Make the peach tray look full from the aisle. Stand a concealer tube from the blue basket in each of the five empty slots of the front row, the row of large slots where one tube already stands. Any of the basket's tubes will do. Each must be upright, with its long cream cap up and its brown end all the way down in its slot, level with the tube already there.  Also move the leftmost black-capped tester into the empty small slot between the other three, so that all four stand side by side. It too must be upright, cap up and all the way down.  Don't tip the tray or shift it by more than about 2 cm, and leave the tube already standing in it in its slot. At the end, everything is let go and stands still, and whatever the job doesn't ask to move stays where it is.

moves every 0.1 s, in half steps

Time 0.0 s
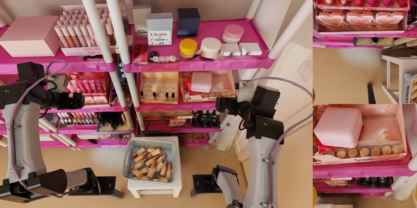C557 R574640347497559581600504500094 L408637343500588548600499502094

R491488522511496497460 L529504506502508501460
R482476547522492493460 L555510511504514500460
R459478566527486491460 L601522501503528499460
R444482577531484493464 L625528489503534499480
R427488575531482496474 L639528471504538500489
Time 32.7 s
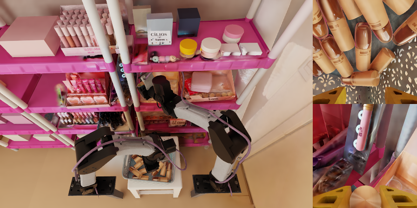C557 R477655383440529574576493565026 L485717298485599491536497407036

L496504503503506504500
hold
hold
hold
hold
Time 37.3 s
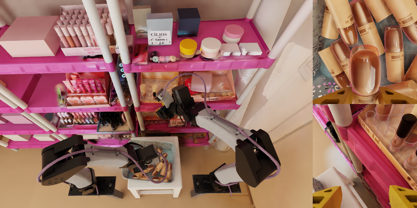C557 R500675356439567541558503581045 L478719304512597523517520404023

R544578376438446472500 L548464529544558489490
R546564364435446477500 L551466529548560489490
R547542353430448488500 L557462530550558490490
R546524346426450495500 L559458529553558489490
R542496346423456505500 L562450528556556488490
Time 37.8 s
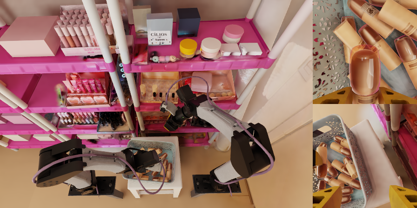C557 R509683338441581498537529588045 L484717307523589539480543412023

R536474349423462514500 L562444528557556489490
R519462368429472519500 L561438525559554490490
R505456387437480521500 L562432523559550490490
R486466405451484517500 L560428520561548491490
R477476418460488513500 L557422516563546492490
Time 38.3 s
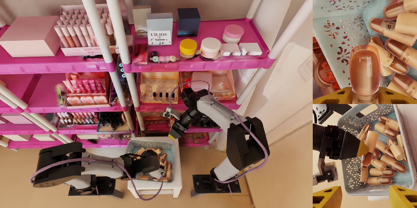C557 R511679323437570466523558578045 L492711308537576553451565442023

R481484436471490508500 L552418513565544493490
R487490448477492506500 L551412511567540492490
R496494460480496503500 L545408508568536495490
R501494464483496502500 L542404506570534496490
R501496464484496501500 L532404503567530497490
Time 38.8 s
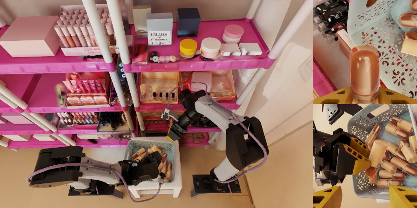C557 R509677320436567462520562576045 L498702308550557565434574486023

R501496464484496501500 L522408500565526500490
R501498469487496500500 L514420498556520500490
R502500474489498499500 L508432497546514502490
R504502484494498499500 L505444503531506496490
R503502490 L506452505519502490490
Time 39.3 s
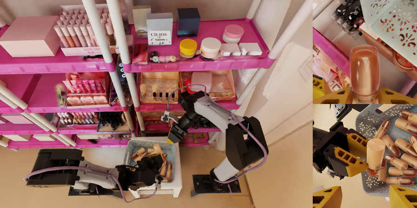C557 R509677316437564457519567572045 L499696306555543572426565517023

L505460507509498482490
L506464505505498482490
L504466505503498481490
L507466504501498480490
L505470503500498482490
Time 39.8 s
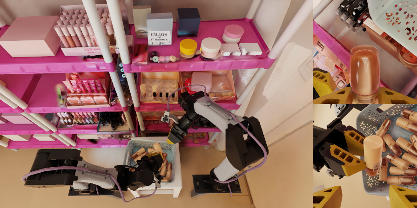C557 R509677316437564456519567572045 L500693307556540573428567519023

L505480503500498487490
L504490502500498491490
hold
hold
hold
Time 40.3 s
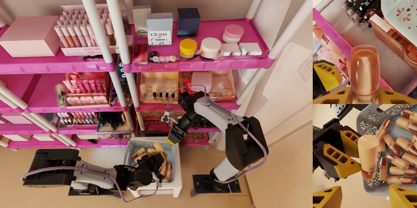C557 R509677316437564456518567572045 L500690307558536573432571519023

L498506499
L498506499
L498506499
L500506500
L500504500
L500504500
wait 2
R484508510504502502500
R467514519507502504500
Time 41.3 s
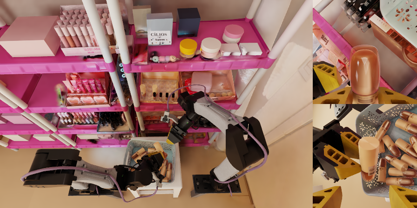C557 R508677316437565457518566573045 L500691307557536574432571518023

R455520513504502502500
R447524506498502499500
R454526498491504495500
R461528493486504493500
R476524499488506494500
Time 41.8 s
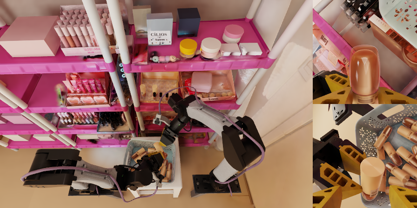C557 R501679315438565457516565575045 L500691307557536574432571518023

R487518502490506497500
R493514505492506498500
R495510504492504498500
R495508504492504498500
R495508504492504498500
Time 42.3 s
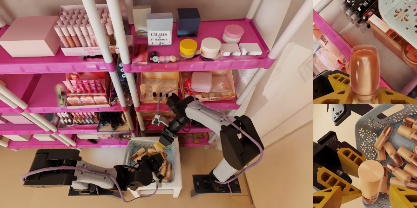C557 R499681314438565456518566573045 L500691307557537574431570518023

R495506504494502499500
R497502505
R497498505
R497496505
R498494504
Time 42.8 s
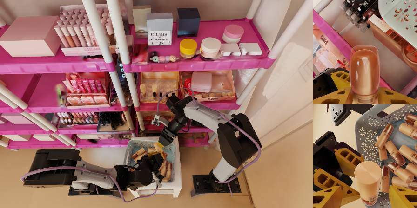C557 R499682314439564454519568571045 L500691307557537574431570518023

R498496504
R498496504
hold
hold
hold
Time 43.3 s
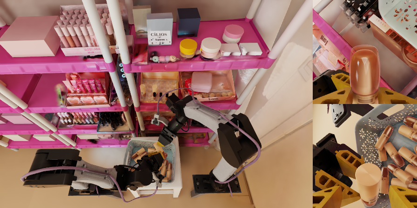C557 R499682315438564455518568571045 L500691307557537574431571518023

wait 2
R494504503504502502500
R486506509505502503500
R481510506
R478512500
R476516494
R478520491
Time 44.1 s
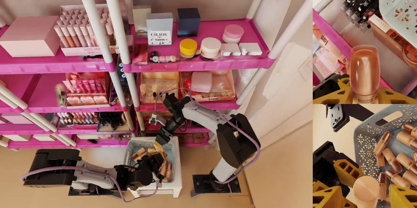C557 R495682316437565457518566573045 L500691307557536573432571518023

R485520490495502497500
R491522486493502496500
R498520487493502496491
R499516488495502497491
R501512489496500498494
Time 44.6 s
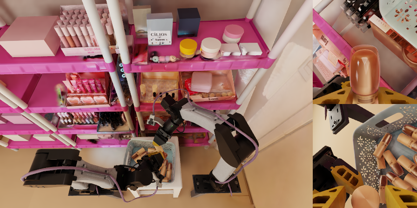C557 R493683316437564457519567572037 L500691307557536573432571518023

R501512489
R502512488
R502512488
R503510490496500498477
R502504496498500499477
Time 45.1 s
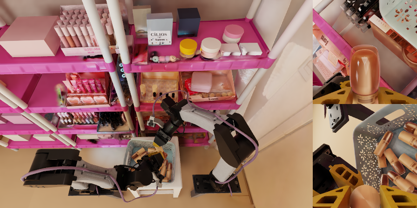C557 R493685314437564456519567571027 L500691307557537573432571518023

R500500500500500500487
R500500500500500500488
R501500498498500499488
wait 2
L500500500500500500522
L500500500500500500522
L500500500500500500516
